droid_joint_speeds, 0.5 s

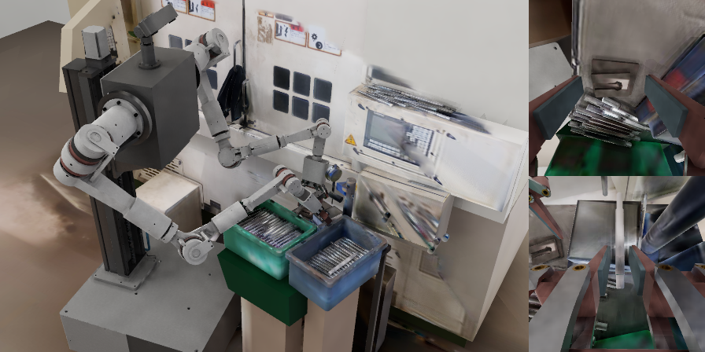R joints 141 -100 -134 -68 31 75 -8, 528 143 77, 37 46 -81, 83 -56 6, 21. L joints 54 115 62 85 -156 115 -61, 440 255 21, -4 -25 -97, 98 -19 1, 68. Camera 872 -1411 1333, -28 78 -56, 94 34 0

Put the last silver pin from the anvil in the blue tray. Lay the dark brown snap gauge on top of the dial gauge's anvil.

[0.03, -0.01, -0.04, 0.07, 0.02, -0.05, 0.02, 0.84, 0.03, 0.00, 0.00, -0.01, -0.01, -0.05, -0.02, 0.31]
